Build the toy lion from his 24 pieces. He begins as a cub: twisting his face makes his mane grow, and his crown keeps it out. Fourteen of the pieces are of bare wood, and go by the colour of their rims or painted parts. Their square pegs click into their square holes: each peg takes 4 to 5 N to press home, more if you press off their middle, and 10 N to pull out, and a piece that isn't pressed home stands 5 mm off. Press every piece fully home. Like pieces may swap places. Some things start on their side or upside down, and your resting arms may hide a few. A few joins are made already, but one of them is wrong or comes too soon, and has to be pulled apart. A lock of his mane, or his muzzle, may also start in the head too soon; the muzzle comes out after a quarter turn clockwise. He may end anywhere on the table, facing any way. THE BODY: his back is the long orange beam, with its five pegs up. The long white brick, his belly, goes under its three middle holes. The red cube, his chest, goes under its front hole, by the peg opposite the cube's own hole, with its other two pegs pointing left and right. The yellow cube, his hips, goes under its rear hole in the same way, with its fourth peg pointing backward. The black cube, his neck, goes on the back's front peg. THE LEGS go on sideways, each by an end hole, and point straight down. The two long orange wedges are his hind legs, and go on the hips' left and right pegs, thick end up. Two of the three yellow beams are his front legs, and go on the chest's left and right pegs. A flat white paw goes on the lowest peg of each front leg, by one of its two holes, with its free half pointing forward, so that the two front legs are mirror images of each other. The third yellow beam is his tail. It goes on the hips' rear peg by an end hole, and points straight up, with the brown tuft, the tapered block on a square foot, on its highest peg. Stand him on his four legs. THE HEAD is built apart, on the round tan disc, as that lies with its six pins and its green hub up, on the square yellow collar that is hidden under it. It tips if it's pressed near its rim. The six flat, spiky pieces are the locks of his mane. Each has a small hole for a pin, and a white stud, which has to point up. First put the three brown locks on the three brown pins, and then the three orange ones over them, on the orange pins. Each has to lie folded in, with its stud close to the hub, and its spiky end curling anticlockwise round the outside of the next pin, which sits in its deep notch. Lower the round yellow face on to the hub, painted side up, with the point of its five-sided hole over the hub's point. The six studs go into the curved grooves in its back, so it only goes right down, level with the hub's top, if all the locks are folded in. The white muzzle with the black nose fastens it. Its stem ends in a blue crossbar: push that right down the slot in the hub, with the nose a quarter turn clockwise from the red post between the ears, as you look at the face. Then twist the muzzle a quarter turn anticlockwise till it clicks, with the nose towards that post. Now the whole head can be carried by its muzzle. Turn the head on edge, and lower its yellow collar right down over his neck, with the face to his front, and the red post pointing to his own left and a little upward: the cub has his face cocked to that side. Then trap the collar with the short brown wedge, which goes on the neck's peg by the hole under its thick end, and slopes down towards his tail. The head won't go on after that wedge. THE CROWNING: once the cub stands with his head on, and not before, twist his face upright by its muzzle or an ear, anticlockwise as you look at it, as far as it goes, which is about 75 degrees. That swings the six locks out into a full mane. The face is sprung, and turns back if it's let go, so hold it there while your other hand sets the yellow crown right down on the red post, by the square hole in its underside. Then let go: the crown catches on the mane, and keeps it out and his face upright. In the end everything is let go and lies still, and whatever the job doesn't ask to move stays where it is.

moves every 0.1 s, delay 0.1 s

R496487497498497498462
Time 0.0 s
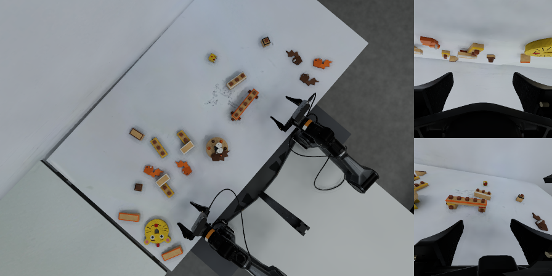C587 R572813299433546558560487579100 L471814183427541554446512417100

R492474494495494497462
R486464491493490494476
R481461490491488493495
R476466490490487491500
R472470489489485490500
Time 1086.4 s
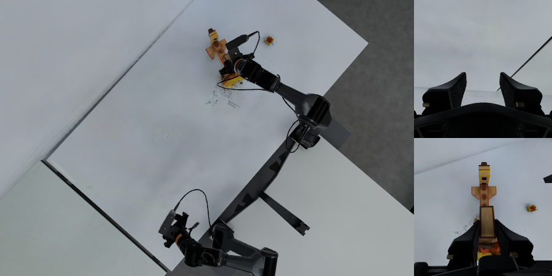C587 R519791342481591536588499548031 L456797181451580535448506415056

R499495499
R499495499
R499495499
R499496499
R498496499
R498496499
R499496499
R499496499
R498496499
R498496499
R499496499
R499496499
R498496499
R499498497
R500501496501500502490
R500501495502500503490
R500500494502500503490
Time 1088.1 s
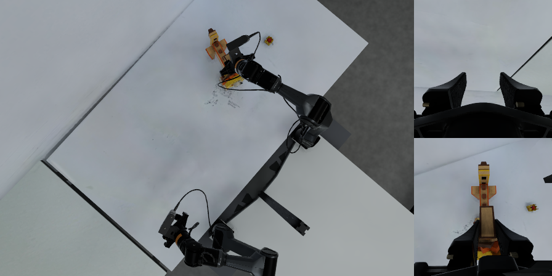C587 R520792342481591536588500547031 L456797181451580535448506415056

R500498496502499503490
R499497496
R499497497
R499497497501499501490
R498497497
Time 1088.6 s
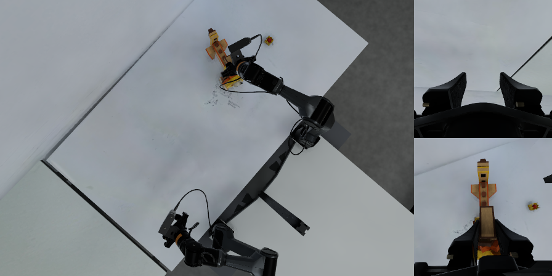C587 R520793341479591537588501547031 L456797181451580535448506415056

R498497497
R499498497
R499498498501500500490
R498497498
R498496499
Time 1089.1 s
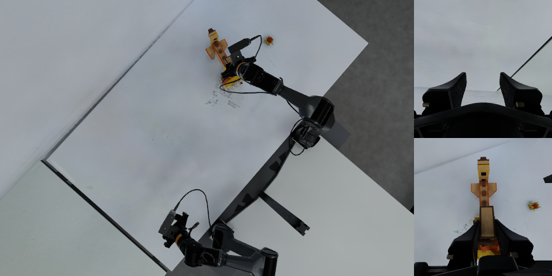C587 R520794340480591537588501547031 L456797181451580535448506415056

R498496499
R499496499
R499496499
R499496499
R499496499
R499496499
R499496499
R499496499
R499497499
R499497500
R499497500
R500497500
R500497500
R500497500
R500497500
R500497500
R500497500
R499498500
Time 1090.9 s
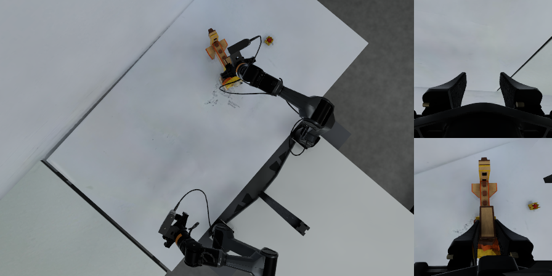C587 R520793340480590538588500547031 L456797181451580535448506415056

hold
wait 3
R500502500499499499490
R500504500
R500506500
R500507500
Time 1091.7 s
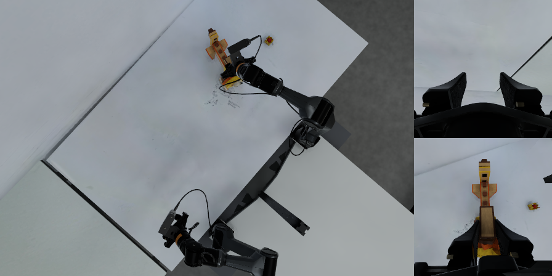C587 R520793340480590538588500547031 L456797181451580535448506415056

R499508500499500498490
R499509500
R499510500
R499510500498499498490
R499511500
R499511500
R499510500
R499510500
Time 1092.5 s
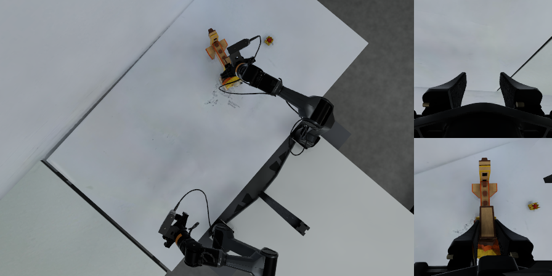C587 R520794340480591538588500547031 L456797181451580535448506415056

R499510500
R499509500
R499509500
R499509499
R499509499
R499509500
R499509500
R499509500
R499509499
R499509499
R499509499
R499509500
R499509500
R499508499
R499507499
R499507499
R499507499
R499507499
R499506499
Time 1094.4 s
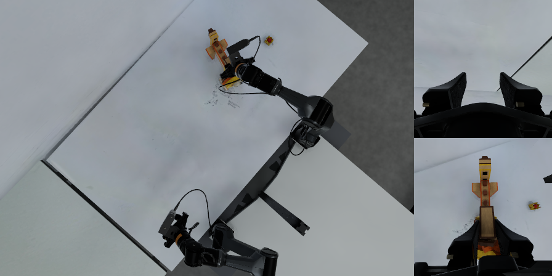C587 R520795340481591537588500547031 L456797181451580535448506415056

R499504500
R499502500
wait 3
R502509498497501498490
R505517496496502497490
R505517496496502497490
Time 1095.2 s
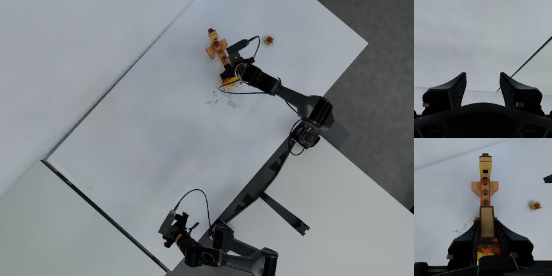C587 R520796340481591536588500548031 L456797181451580535448506415056

R506520495495502495490
R507522494494502494490
R508525493494502493490
R509526493494502493490
R509527492494502493490
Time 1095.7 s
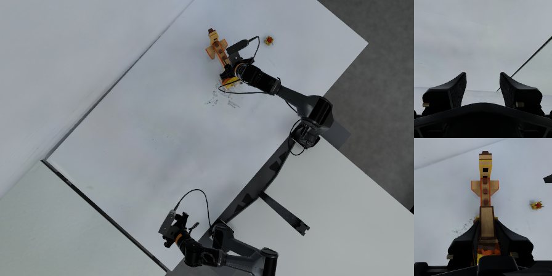C587 R520797340481591536588500547031 L456797181451580535448506415056

R510529491493502492490
R511532491492502491490
R512534490491502490490
R513537489491502489490
R513537489491502489490
R512536489491502490490
R511535490491502490490
R511535490491502490490
R511535490491502490490
R511535490491502490490
R511535490491502490490
R511535490491502490490
R511535490491502490490
R511535490491502490490
R512535490491502490490
R512536489491502490490
R511535489491502490490
R511535490491502490490
R508525493494502493490
R504515496497501496490
R501505499500500499490
R499495501502500501490
R499496501
R500498501
R500498501
R500498501
R500498501
R500498501
R500498501
R500498501
R500498501
R500498501
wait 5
R500499501501500501518
R500499501501500501518
R500499500501500500514
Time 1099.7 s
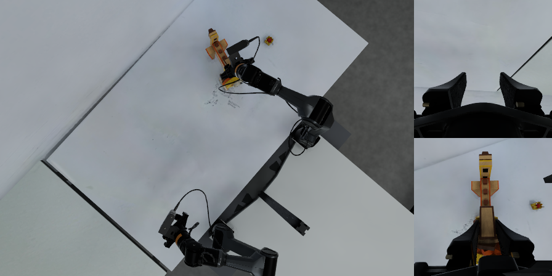C587 R519797340480591537588500547039 L456797181451580535448506415056

hold
R502501498
R502501497
R502501497
R502501497
R502501497
R502501497
R502501497
R502501498
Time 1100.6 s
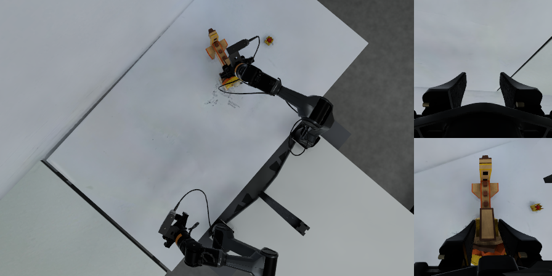C587 R519797341480590538588500547047 L456797181451580535448506415056

R501500498
hold
hold
hold
R502488497
R503477495
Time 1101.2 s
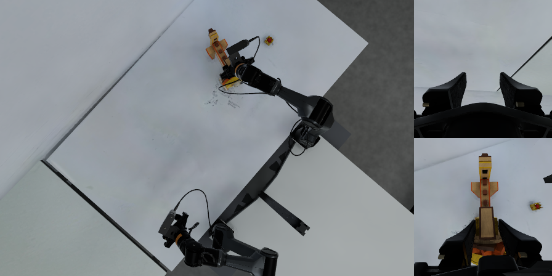C587 R520797340481591537588499547047 L456797181451580535448506415056

R500468509503500502500
R497465524505500504500
R496471535506499504500
R496481541506499503500
R497493531503499501500
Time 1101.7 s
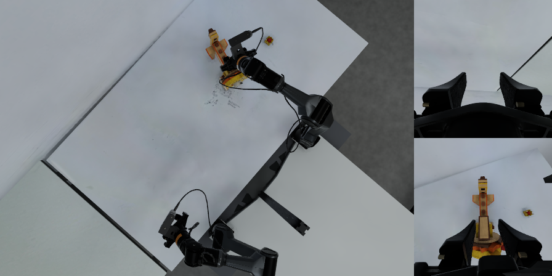C587 R519783347476587543588501547047 L456796181451580535448506415056

R506507524499494500500
R514517521496489500500
R522525519495485501500
R527528516495484503500
R520520510497487504500
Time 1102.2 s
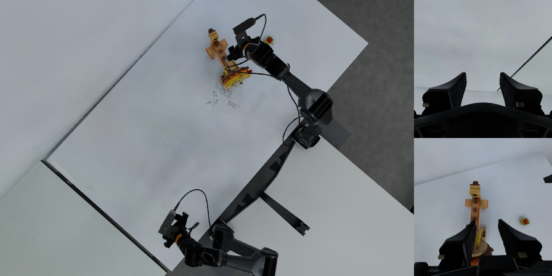C587 R526789357471589535582504557047 L456796181451580535448506415056

R522516511499489506500
R526515512500490508500
R523512511501492507500
R525513513503493508500
R527514515504494509500
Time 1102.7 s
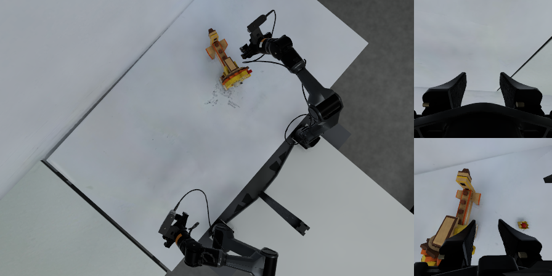C587 R535795360461588529574511566047 L456796181451580535448506415056

R523511513504496508500
R522516514504496507500
R523521515505495506500
R519519513505496504500
R521521515506496504500
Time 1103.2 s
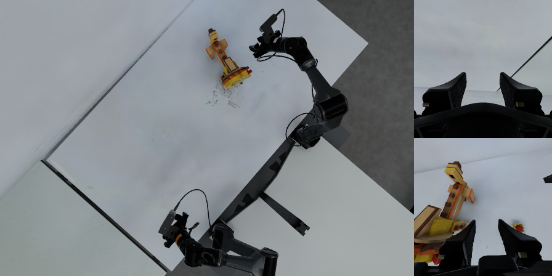C587 R545802364451582528568516572047 L456796181451580535448506415056

R524526517506497503500
R521524515505498503500
R524525515505499502500
R527525515506500502500
R526523514506501501500
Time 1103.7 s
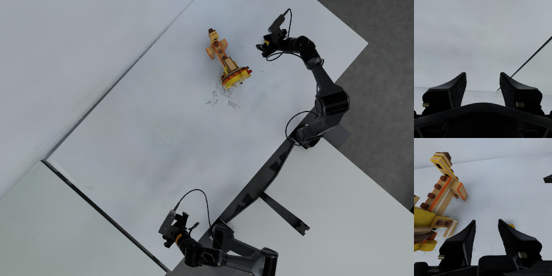C587 R554809369446578532563513576047 L456796181451580535448506415056

R528523514507502500500
R527522513506502500500
R527521512506503500500
R523519510504503500500
R518517508503503499500
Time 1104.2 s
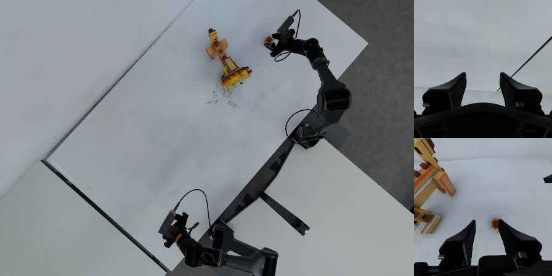C587 R564816373446574540564506577047 L456796181451580535448506415056

R514516506502503499500
R512516505
R510515504501502500500
R510514504
R510513503501502500500
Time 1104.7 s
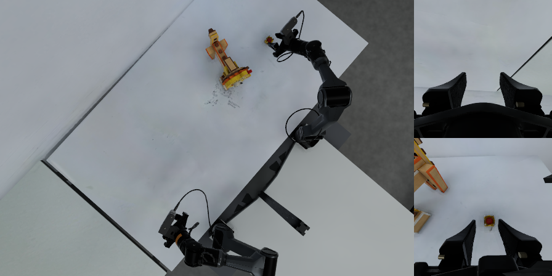C587 R568820376447573544565502576047 L456796181451580535448506415056

R509513503
R509513503500503499500
R507511502
R506509501
R505507500
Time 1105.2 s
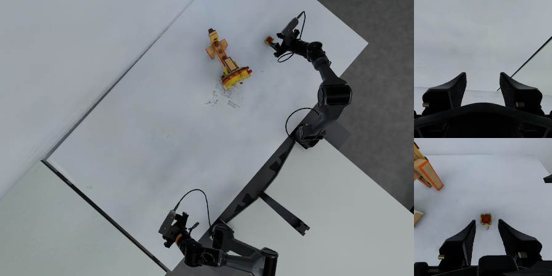C587 R570823377448572546566500575047 L456796181451580535448506415056

R504507500
R503506500
R503505500
R503504500
R502504500
R502504500
R502504500
R502504500
R502504499
R502504500
R502504500
R502504500
R502504500
R502504500
R502504500
R502504500
R502503500
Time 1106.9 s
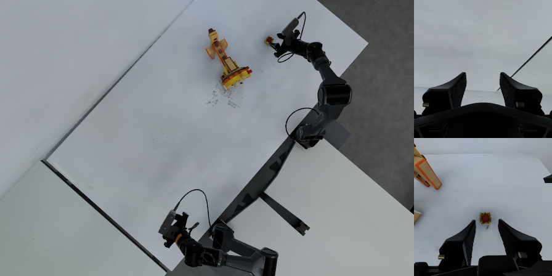C587 R570824377449573546567501574047 L456796181451580535448506415056

R502502500
hold
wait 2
R496508501500499500500
R493514502
R491516503500498500500
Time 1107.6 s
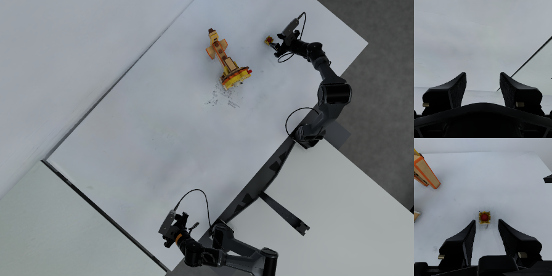C587 R571826378449573546568501574047 L456796181451580535448506415056

R491514503
R491509503
R492506504
R494502504
R494502505
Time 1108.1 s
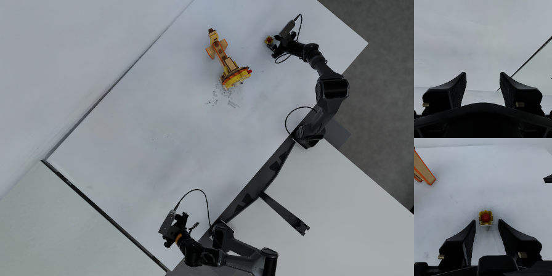C587 R569832378449574544567502574047 L456796181451580535448506415056

R494502505
R494501505
R494500505
R494500506
R494499505503498501500
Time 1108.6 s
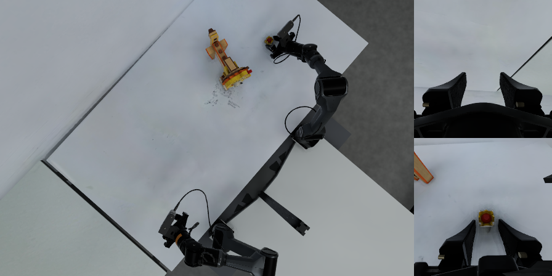C587 R568834379449574544567502574047 L456796181451580535448506415056

R495497505503499501500
R495496504
R495496502
R496497501
R496497501
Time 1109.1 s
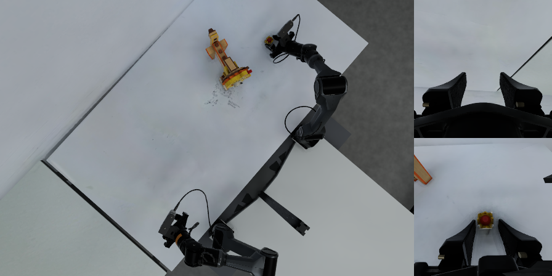C587 R568834380449573545567501574047 L456796181451580535448506415056

R496497501
R496497501
R496497501
R496497501
R496497501
R496497501
R497497501
R498497501
R498497501
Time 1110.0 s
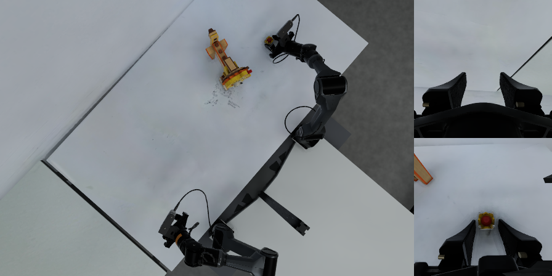C587 R567834380448573545567501574047 L456796181451580535448506415056

R498497501
R498498501
R498497501
R498497501
R498497501
R498497501
R498498501
R499498501
R499498502
R499498502
R499497502
R499498501
R499497501
R499496501
R499496501
R499497501
R499497500
R499497500
R499497500
R500497501
R500497501
R500497501
R500497501
R500497501
R500497500
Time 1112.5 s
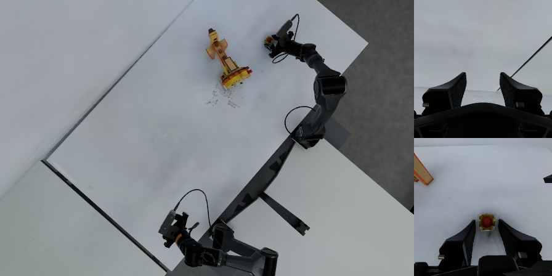C587 R567834380448572545566501575047 L456796181451580535448506415056

R500498500
hold
hold
hold
R499499500500500500460
R499499500500500500460
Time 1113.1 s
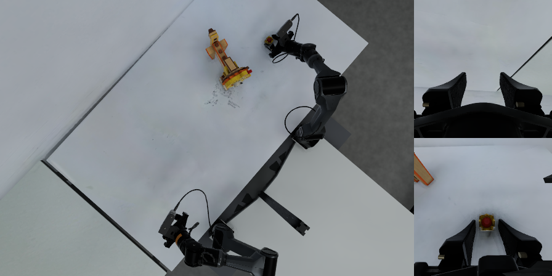C587 R567834380448572545566501575040 L456796181451580535448506415056

R500499500500500500467
R500499500500500500471
R500499500500500500471
R500499500500500500471
hold
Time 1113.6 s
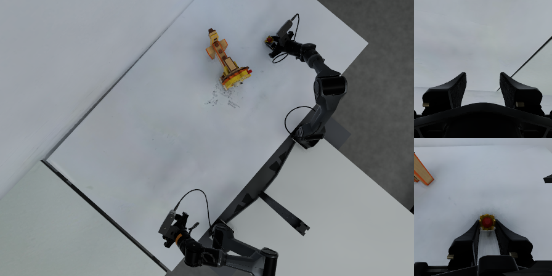C587 R567834380448573545566501575030 L456796181451580535448506415056

hold
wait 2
R497485499501499500490 L494487501506496500500
R493472497501498500490 L488473502512493499500
R482461491500494501490 L482459504517492500500
R473457485500490501490 L479453505520493501500
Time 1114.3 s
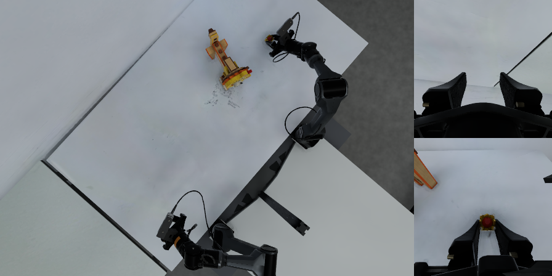C587 R566828379448572546566500575030 L454791180448576538453511413056

R466458475498486500490 L477452506520495503500
R463459469498485499490 L475451508520497504500
R468464467497486498490 L475463516517500504500
R475469469497488497490 L475476523513503502500
R480473472497490496490 L476486526510504501500
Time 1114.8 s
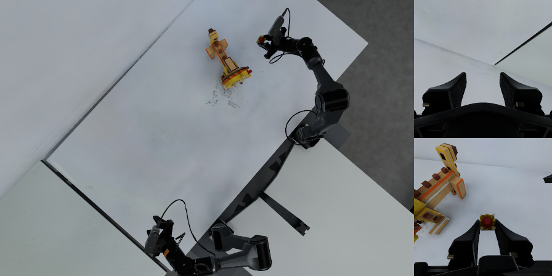C587 R552810369441573534551501586030 L444773183441562552457531415056

R485474471498492495490 L476492532509505501500
R488474470498493493490 L477496537508505500500
R490473470498494493490 L478500540508506500500
R495473471499496491490 L482500542507505500500
R499472471500498490490 L484502544507505499500
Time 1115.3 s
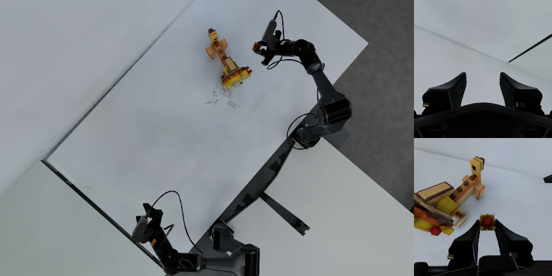C587 R546797355444579525539498592030 L433772199446555563450539423056

R502472472501499490490 L486502545506505499500
R507472474502502490490 L490504546506505499500
R510472475502505490490 L493504546506504499500
R512472477503506490490 L495504546506504498500
R510477475503508492490 L498505546505504498500
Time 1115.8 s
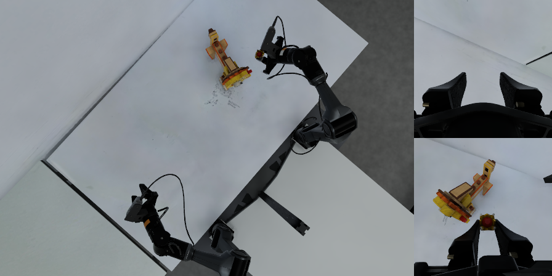C587 R548786345455585528539490592030 L430775216451552570445544429056

R507482473503509494490 L500505547505504498500
R505485472502510496490 L502506547505504499500
R504489471502510499490 L505506546505504499500
R503493470502510501490 L508506545504504498500
R502495471503509502490 L509506545504504498500
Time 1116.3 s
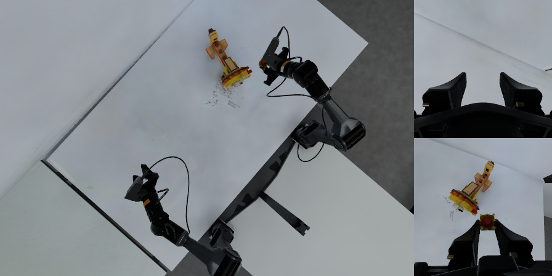C587 R550777333464586537548483586030 L431778234457549576441548435056

R502494474504509504490 L512507544504503498500
R503493477504509506490 L514508543504503499500
R503491478504509507490 L515508543504504499500
R502491482504507508490 L517508542503504499500
R502491486504506509490 L519507542503504498500
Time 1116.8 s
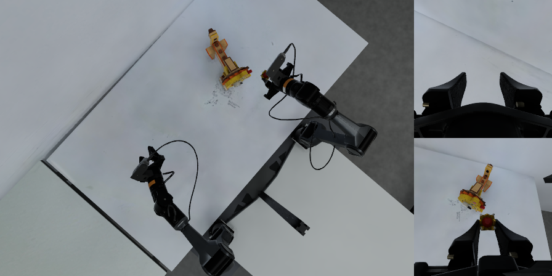C587 R551773322463581546559482579030 L437782252463547580438551441056

R503493487504506509490 L521507541503503498500
R501496493503504506490 L523508539503504499500
R499499498502502504490 L525509538503504500500
R498501501 L526509537502504500500
R497502502 L528508536503504500500
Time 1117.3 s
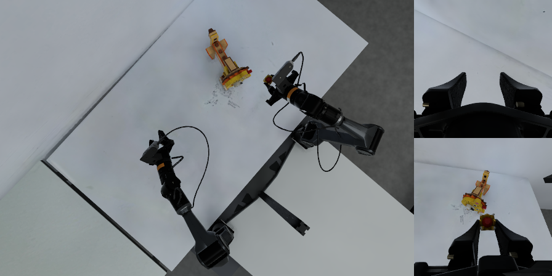C587 R552769317459576551565485574030 L446787268469545584436555446056

R497502502 L529508535503504499500
R497502502 L530509534502504500500
R497502502 L532509533502504500500
R497503502 L534508532503503499500
R497502501 L534508530503504500500
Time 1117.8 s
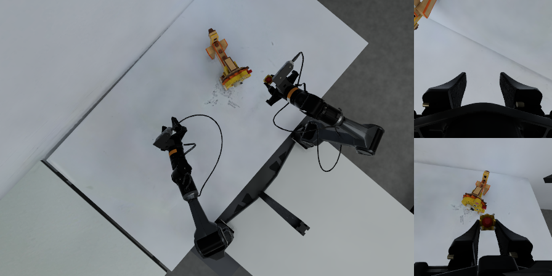C587 R552769317459576551565485574030 L458791282474543586434557452056

R497503501 L535509528502504500500
R497503501 L536509527502504500500
R497503502 L537508526503504500500
R497502502 L539508525503503499500
R497502502 L539508524503503499500
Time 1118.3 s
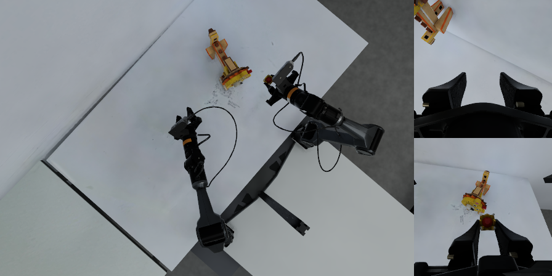C587 R552769317459576551565485574030 L474796294480541589430558458056

R497502502 L540508522503503499500
R497502502 L541508520503503499500
R497502502 L542508519503504499500
R498503502 L543508518503504499500
R498502501 L543508516503504499500
